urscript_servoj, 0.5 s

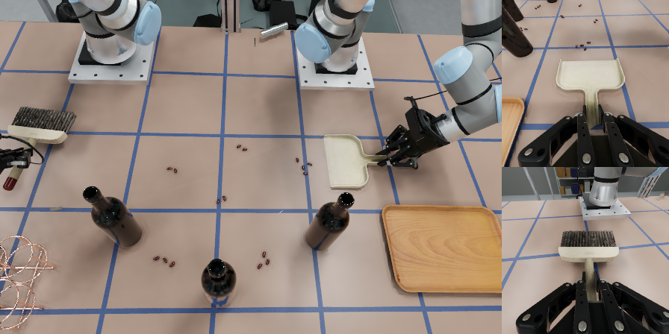R joints 62 -59 96 -86 -104 164, 414 -515 51, -70 9 -71, 12 99 0, 21. L joints -42 -106 -127 -64 67 143, 398 458 20, 1 -57 -82, -100 0 -1, 27. Camera 872 47 801, -49 4 -87, 1 100 4
servoj([1.0805, -1.0210, 1.6741, -1.5087, -1.8127, 2.8590]) # right
rq_move(195) # right
servoj([-0.7375, -1.8555, -2.2151, -1.1088, 1.1670, 2.5018]) # left
rq_move(177) # left

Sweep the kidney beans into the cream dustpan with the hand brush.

servoj([1.0813, -1.0360, 1.6675, -1.4911, -1.8127, 2.8590]) # right
rq_move(255) # right
rq_move(255) # left
